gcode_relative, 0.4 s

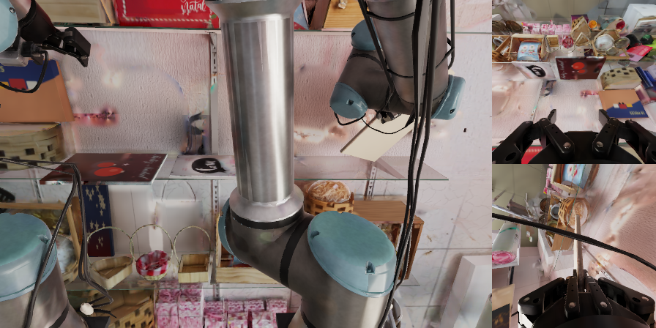R 490 -488 222, 57 -47 -67, 82 33 47, 14. L 373 291 361, 83 1 -55, 0 100 2, 88. Camera -342 -67 418, 93 -5 -38, -4 -100 2

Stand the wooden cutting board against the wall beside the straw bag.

T1 G91 G1 X19.1 Y10.7 Z-5.6 A-4.3 B3.1 C-5.3 S0.1
